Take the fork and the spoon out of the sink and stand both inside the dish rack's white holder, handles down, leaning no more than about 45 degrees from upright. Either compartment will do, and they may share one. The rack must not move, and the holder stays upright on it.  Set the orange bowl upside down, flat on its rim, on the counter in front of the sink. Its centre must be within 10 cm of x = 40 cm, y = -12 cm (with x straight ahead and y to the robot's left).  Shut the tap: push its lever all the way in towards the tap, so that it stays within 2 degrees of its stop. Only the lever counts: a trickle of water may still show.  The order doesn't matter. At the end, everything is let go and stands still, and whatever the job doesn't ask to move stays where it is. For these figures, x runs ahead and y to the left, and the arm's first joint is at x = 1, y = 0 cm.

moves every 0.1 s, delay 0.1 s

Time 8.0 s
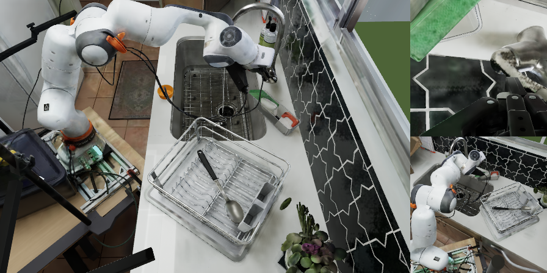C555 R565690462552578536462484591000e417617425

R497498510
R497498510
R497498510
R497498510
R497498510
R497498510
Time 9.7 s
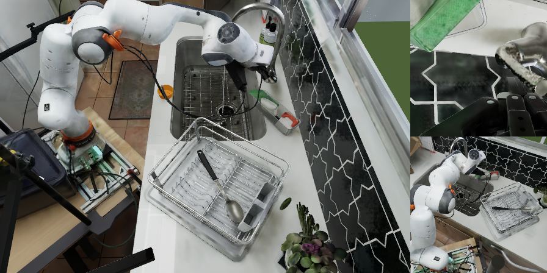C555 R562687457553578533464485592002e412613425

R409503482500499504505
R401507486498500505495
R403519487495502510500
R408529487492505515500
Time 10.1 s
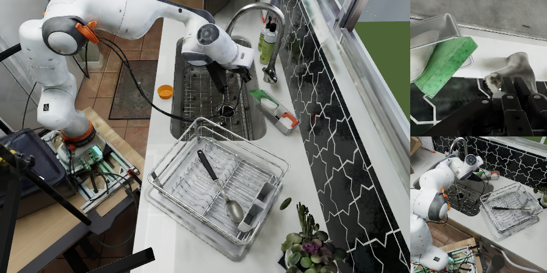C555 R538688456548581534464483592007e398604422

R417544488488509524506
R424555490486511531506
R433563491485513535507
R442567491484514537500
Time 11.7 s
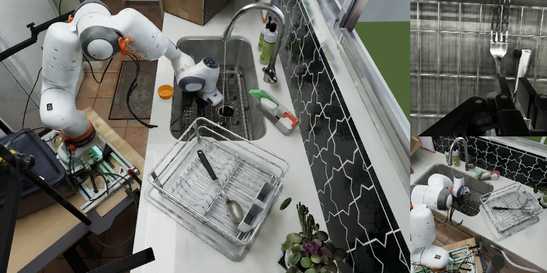C555 R491763460483599500495499600016e417618432

R513506495
R512502495
R511502494
R509503494
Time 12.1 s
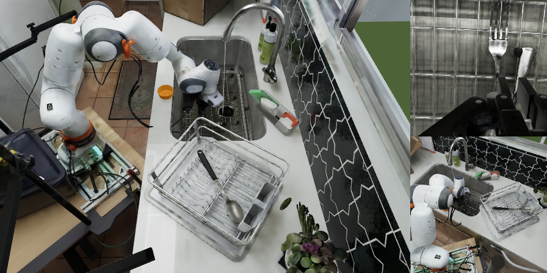C555 R492763461484599500495499600016e418620432

R509504493
R509504493
R509504493
R509504493
R509504493
R508504494
R506504495
R503503497
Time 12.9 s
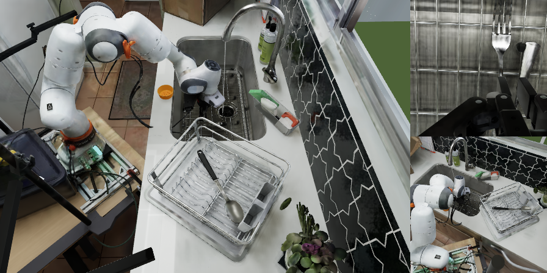C555 R494764460484599499495500600016e419621432

hold
hold
R499498500
R498497500
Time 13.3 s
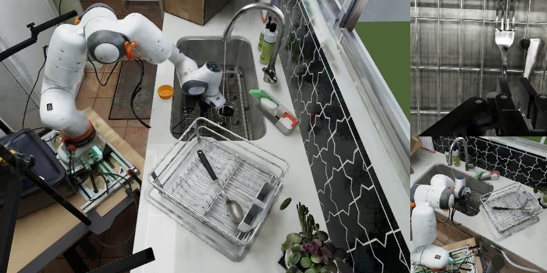C555 R495765459484599499496500600016e420622433

R498498500
R498498500
R498498500
R498498500
R497498500
R497498500
R494509500
R491517500
R490520500
R492523501
R493521502
R495518502
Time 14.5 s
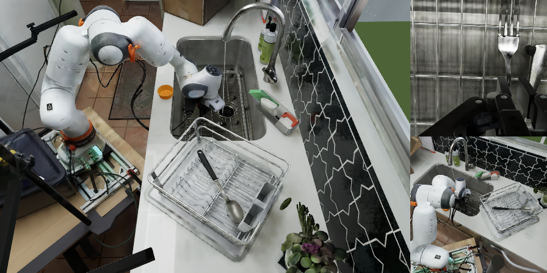C555 R493771459483598499496500600016e422624433

R496513503
R497510503
R498508504
R498508504
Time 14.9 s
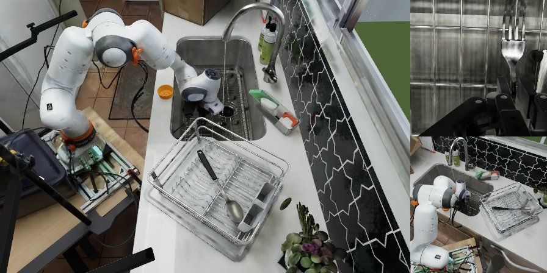C555 R492775458483598499496500600016e424626434

R498509504
R499510504
R499508504
R500505504
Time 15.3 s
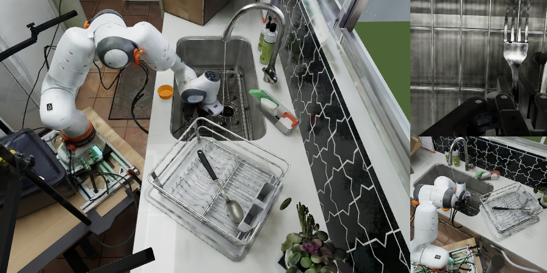C555 R491778458483598499496500600016e425627434

R500503505
R501501505
R500501505
R500501505
R500501504
R500501504
R500501505
R500501505
R500501504
R500501504
R500501505
R500501504
R500501504500500498484
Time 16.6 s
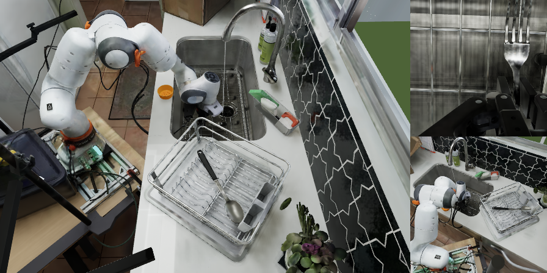C555 R492778458483599499496500600014e425628434

R500501505500500498484
R500501505500500498487
R499501504501500499493
R499501504501500499493
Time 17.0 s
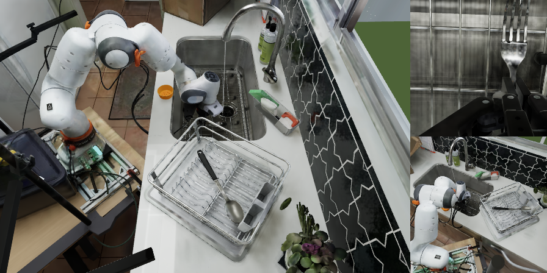C555 R492778458483599499496501600006e425628434

R499501504501500499493
R499501504
R499501504
R499501504
R499501504
R498488503
R498474502
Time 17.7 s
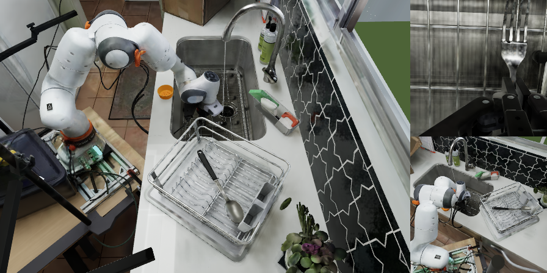C555 R492778459484599499496500600006e425627434

R499451500500497499493
R499430497500495498493
R498410492501487496493
R496399486501479495493
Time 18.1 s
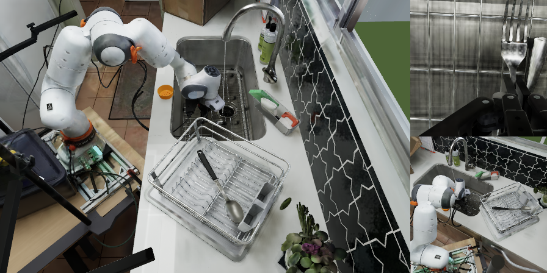C555 R496766461488599500492499600006e419622432

R494394481501474494493
R492394477501471494493
R490397474501469495493
R489400472501468496493
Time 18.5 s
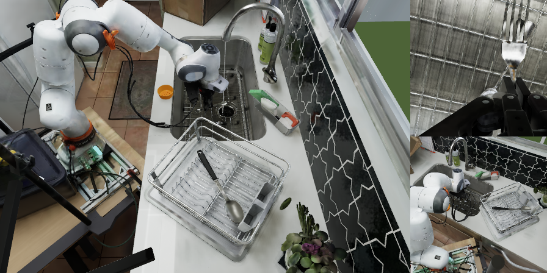C555 R500736458497600500467499594006e405609428

R488403470500466497493
R487404469500464499493
R487405469500463500493
R489405470500462501493
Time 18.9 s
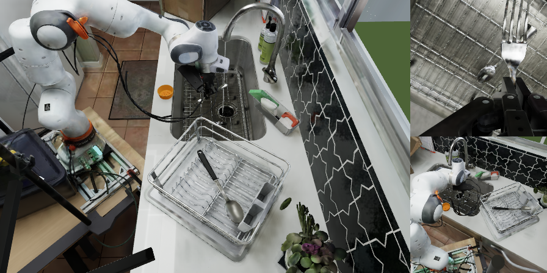C555 R501708450502600499437502578006e391601423

R491407470500462502493
R493409470500462503493
R497419463498464503493
R501427457496465503493
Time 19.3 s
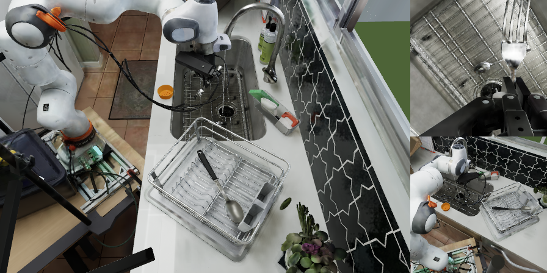C555 R501679439502600498412503546006e382598420

R505441447492468503493
R508452439489470503493
R511465431486473502493
R514474425484475502493
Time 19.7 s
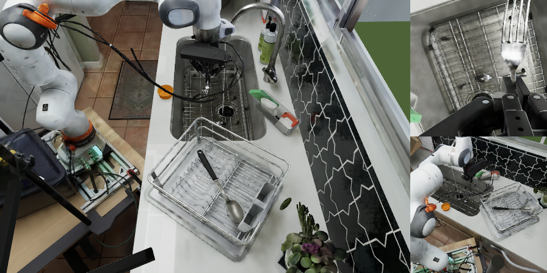C555 R504667424505599489403507522006e381598418

R516481419482476502493
R518485416481477502493
R521487416481477501493
R524487416481477500493
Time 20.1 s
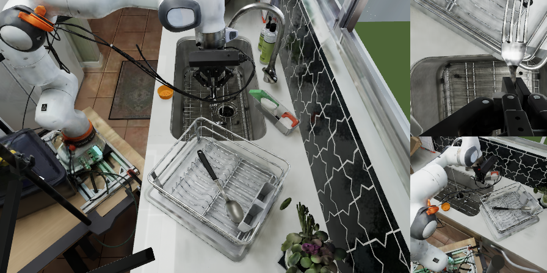C555 R510662396510594468401509496006e383599416

R524487417481477500493
R523487417481478500493
R522488416480478499493
R521489416480477499493
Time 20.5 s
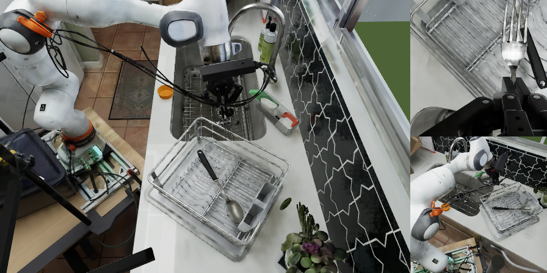C555 R517659374519587454403508476006e385599414

R518490418481478500493
R516491421482479500493
R512492436485483500493
R509493449488486501493
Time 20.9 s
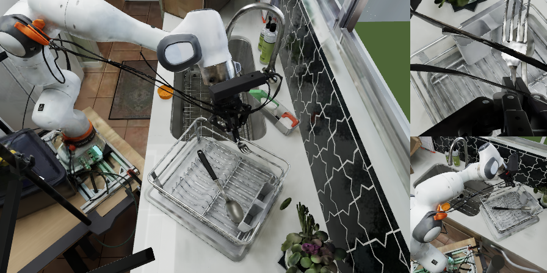C555 R524656348532576443411503455006e387600411

R504495470492490501493
R501496485495494501493
R498497494498496501493
R497497496499497501493
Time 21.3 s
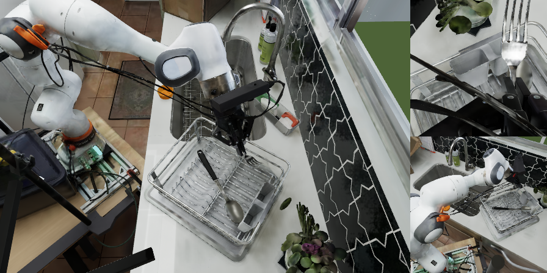C555 R526655343535573441413501451006e388600410

R496497496
R496497496
R495498496
R495498496
R495498496
R495498496
R495498496
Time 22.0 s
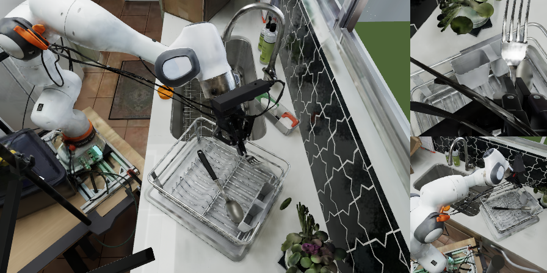C555 R526655343535573441414501450006e388600410

R495498496
R495498497
R496498499
R496498501
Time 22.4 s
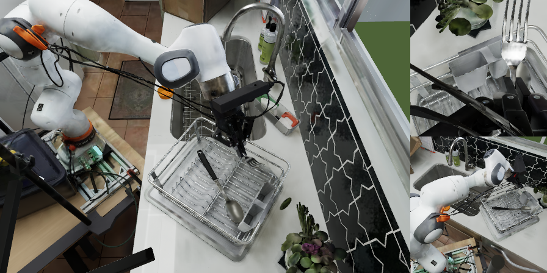C555 R525655342535573441414500449006e388600410

R497499502
R498499502
R499500502
R499500502
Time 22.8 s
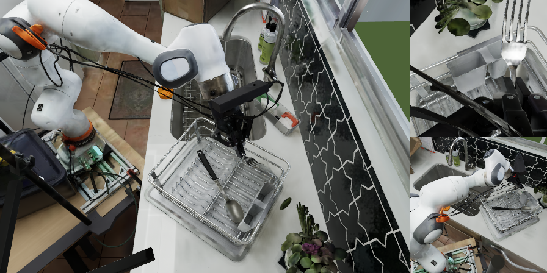C555 R525655342535573441414500448006e387600410

R499500502
R499500502
R499499502
R499499502
R499500502
R499500502
R499500502
R499500502
R506499496496501497493
R514497490492501493493
R524495480485502488493
R532496473481503484493
R538497469478503481493
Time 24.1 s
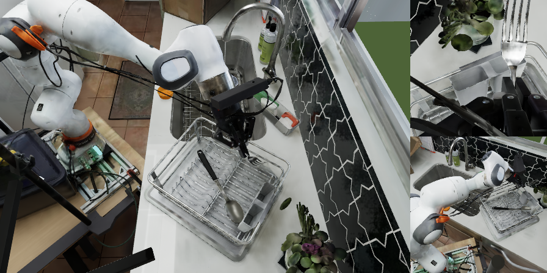C555 R529652338541561433414501448006e389600409

R543498467478503480493
R546496467477503479493
R550491467477503478493
R550490471478502479493
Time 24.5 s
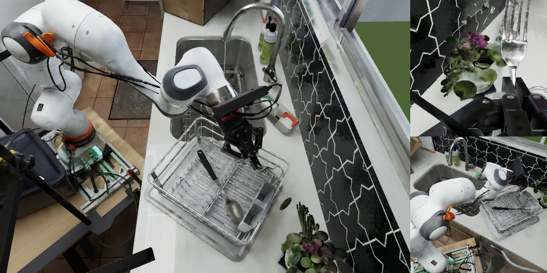C555 R537652328549536420414504449006e396603408

R549492474480502481493
R539499481486502486493
R531504487490502489493
R523508493493502492493
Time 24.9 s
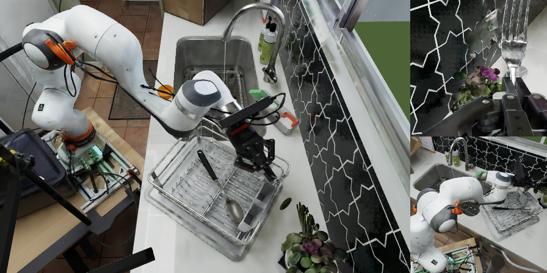C555 R545655322552519417415508448006e405608407

R517510496494502493493
R514504497495502494493
R512497497495502495493
R511492497496502495493
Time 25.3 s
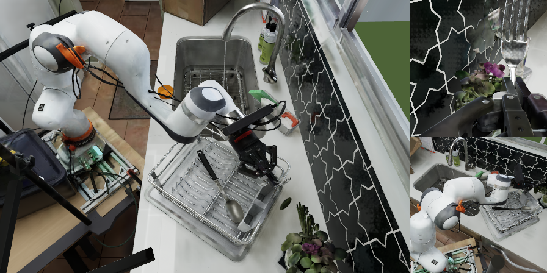C555 R547660322552517416415508448006e409610407

R511489498496501495493
R511489498496501495493
R510490498496501495493
R510490498496501495493
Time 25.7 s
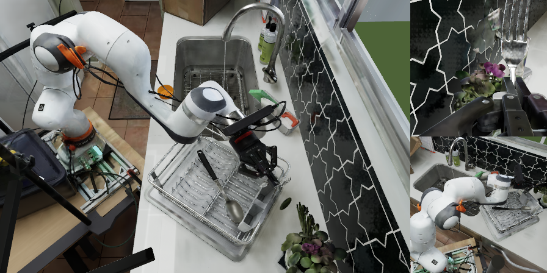C555 R547660322552516416415509448006e409611407

R510490498496501495493
R510491498496502496493
R510491498496502496493
R510491499496502496493
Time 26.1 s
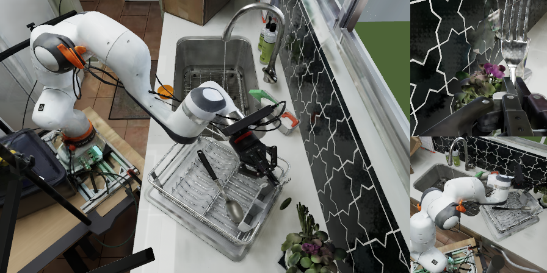C555 R547659322552516416415509448006e409611407

R510491498496502496493
R510491498496502496493
R510491498496502496493
R510491498496502496493
R510491498496502496493
R509493498497501496493
R508496499498500497493
R504498498
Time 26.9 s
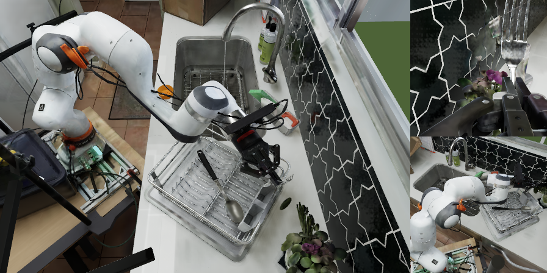C555 R549658322552512416415510449006e410611407

R502499498
R501498498
hold
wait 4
R500508499
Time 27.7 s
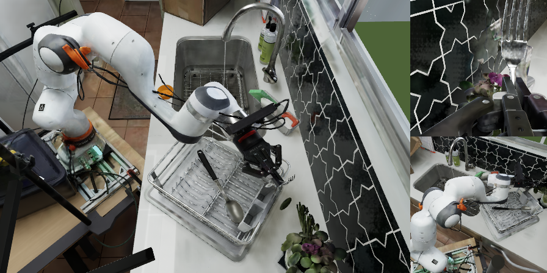C555 R549657321552511415415510449006e412612407

R499515498
R499522497
R497526497
R495528499
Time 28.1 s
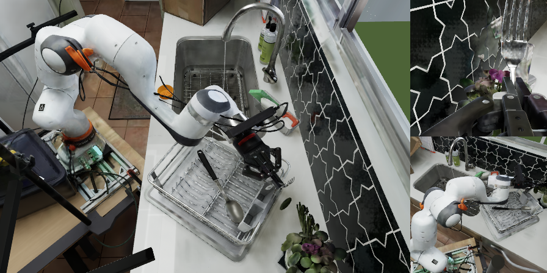C555 R550662321553511416415510448006e413613407

R493529501
R491531502
R489532504
R490523504
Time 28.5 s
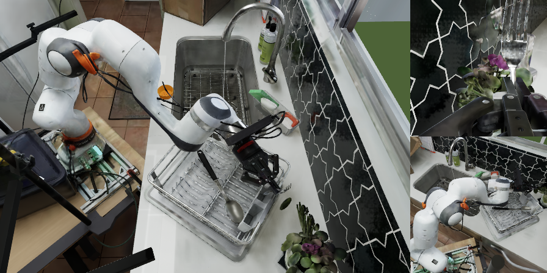C555 R550670320553511416415510448006e415615407

R491522503
R492520502
R492520502
R492518502
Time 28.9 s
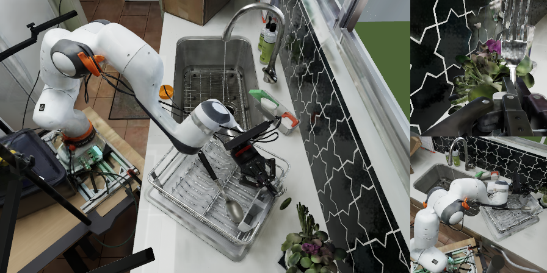C555 R549676321553511416415510448006e417617408

R493516502
R493514502
R493513502
R493512502
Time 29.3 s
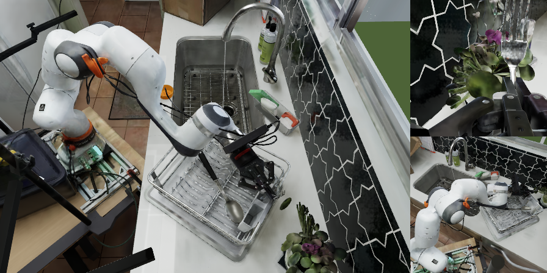C555 R549680321553511416415510448006e418618408

R493512502
R493511502
R492509502
R492506501
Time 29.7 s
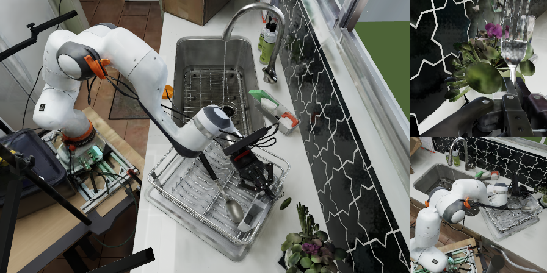C555 R549683321553511416415510448006e419619408

R492504502
R492503502
R492503502
R492503502
R492503502
R493502502
